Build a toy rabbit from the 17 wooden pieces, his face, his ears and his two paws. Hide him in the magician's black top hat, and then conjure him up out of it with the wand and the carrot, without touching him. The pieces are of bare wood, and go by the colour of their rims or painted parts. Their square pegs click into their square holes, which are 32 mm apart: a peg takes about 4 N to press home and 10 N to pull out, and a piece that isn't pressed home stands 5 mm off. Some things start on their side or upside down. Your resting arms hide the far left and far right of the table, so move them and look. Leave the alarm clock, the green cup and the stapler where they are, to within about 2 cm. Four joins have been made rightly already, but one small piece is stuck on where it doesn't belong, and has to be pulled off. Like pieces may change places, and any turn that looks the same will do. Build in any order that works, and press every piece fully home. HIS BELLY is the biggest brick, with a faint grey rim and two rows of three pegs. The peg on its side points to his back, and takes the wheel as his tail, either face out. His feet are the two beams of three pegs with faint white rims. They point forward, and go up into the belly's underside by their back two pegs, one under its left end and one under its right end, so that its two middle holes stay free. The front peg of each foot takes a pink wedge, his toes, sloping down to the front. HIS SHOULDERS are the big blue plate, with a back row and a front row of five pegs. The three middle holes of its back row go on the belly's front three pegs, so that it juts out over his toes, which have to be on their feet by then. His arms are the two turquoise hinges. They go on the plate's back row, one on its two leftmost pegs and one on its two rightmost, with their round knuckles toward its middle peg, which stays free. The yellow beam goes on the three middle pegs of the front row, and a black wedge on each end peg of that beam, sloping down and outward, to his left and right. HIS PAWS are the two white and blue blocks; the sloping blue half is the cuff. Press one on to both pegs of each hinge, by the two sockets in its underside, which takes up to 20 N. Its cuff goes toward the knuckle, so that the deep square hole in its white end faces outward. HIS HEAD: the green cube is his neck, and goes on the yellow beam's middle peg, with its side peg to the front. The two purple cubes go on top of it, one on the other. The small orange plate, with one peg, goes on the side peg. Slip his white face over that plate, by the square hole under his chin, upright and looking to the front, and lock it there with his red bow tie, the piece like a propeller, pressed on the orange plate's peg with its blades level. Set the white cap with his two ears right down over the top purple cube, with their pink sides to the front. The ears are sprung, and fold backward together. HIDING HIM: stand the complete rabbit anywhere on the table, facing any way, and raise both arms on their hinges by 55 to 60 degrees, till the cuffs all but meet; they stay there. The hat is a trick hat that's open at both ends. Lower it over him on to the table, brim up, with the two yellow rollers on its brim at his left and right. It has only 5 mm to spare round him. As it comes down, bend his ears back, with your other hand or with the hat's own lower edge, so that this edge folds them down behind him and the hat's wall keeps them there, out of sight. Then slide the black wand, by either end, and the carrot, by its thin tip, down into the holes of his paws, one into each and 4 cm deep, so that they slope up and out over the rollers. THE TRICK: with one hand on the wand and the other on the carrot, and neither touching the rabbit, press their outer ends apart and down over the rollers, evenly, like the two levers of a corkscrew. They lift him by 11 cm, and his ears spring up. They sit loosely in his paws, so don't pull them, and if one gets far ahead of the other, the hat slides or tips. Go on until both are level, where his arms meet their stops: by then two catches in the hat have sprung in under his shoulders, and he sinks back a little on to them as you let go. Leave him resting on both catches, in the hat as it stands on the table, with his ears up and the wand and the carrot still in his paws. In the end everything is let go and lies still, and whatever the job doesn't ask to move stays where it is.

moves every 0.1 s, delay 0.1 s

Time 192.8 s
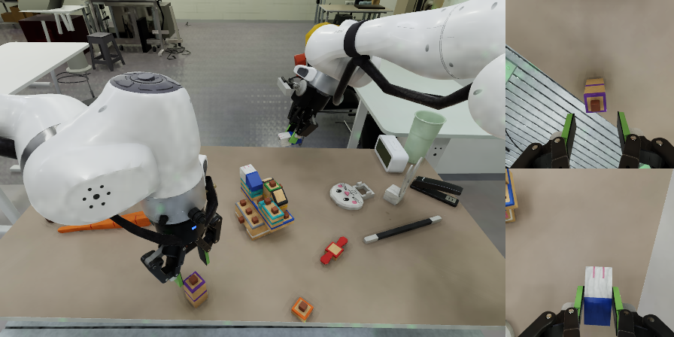C538 R528614432461592492468495595031e589530325 L473615321500600500571500571049e383506251

R495480476502482495490
R495483474502482495490
R494486474502482496490
R494487472501482496490
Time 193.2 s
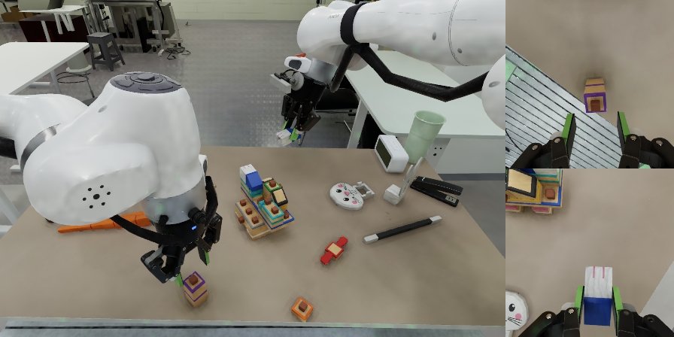C538 R526607423469594486446495584031e588526321 L473615321500600500571500571049e383506251

R495488471500481496490
R494489472500481497490
R494490472500482497490
R495491471500482497490
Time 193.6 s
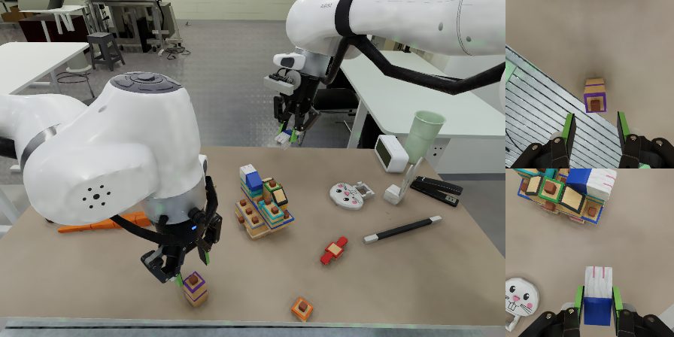C538 R523601410481596478422499563031e586522316 L473615321500600500571500571049e383506251

R494492470499481498490
R494493470499481498490
R494493471498481498490
R493493470498481498490
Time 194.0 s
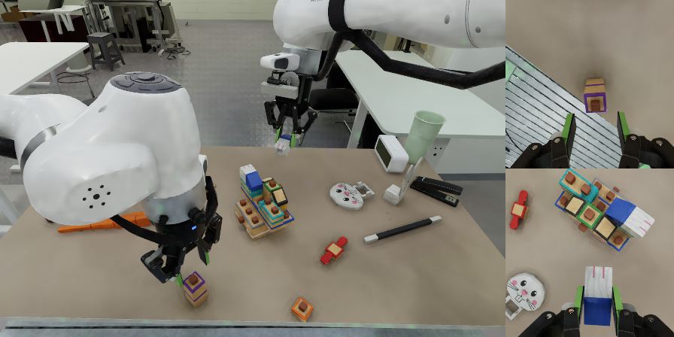C538 R520598397491596472408502538031e585520312 L473615321500600500571500571049e383506251

R493494470497482498490
R495495471497482499490
R494496470496481499490
R494497470496481499490
